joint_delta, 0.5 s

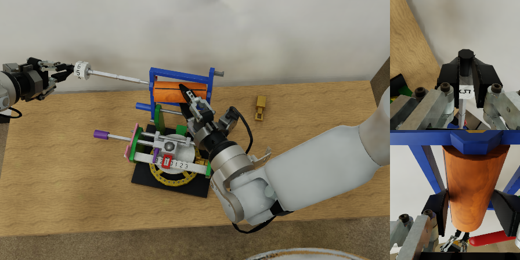R joints 39 74 -113 105 -128 28 -71, 561 49 452, 89 44 -13, -20 11 -97, 48. L joints 23 -51 -26 -80 -149 25 -64, 651 315 448, 63 -45 -63, 63 -17 76, 16. Camera 129 45 1214, 41 -3 -91, -6 -100 0

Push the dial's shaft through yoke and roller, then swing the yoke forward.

R450497512469459527457455 L500500500500500500500484
